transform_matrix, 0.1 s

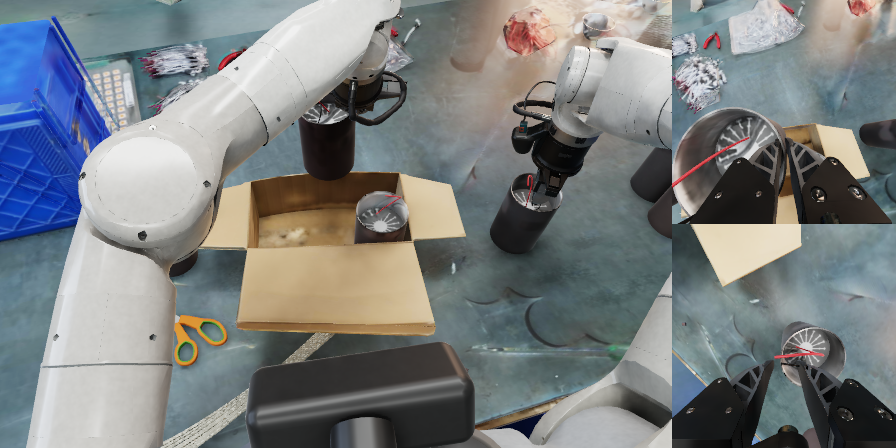R 470 -419 193, -1 0 -100, 88 -47 -1, 31. L 589 -91 324, 41 -10 -91, -27 -96 -2, 4. Camera -4 21 849, 57 -8 -82, -14 -99 0
right matrix: 0.468 0.884 -0.007 0.470 0.884 -0.468 0.002 -0.419 -0.001 -0.008 -1.000 0.193; gripper: 0.031
left matrix: 0.873 -0.269 0.408 0.589 -0.252 -0.963 -0.097 -0.091 0.419 -0.018 -0.908 0.324; gripper: 0.004

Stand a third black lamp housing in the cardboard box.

right matrix: 0.467 0.884 -0.006 0.470 0.884 -0.467 0.003 -0.419 0.000 -0.006 -1.000 0.193; gripper: 0.032
left matrix: 0.900 -0.243 0.361 0.576 -0.227 -0.970 -0.088 -0.097 0.371 -0.003 -0.928 0.316; gripper: 0.000
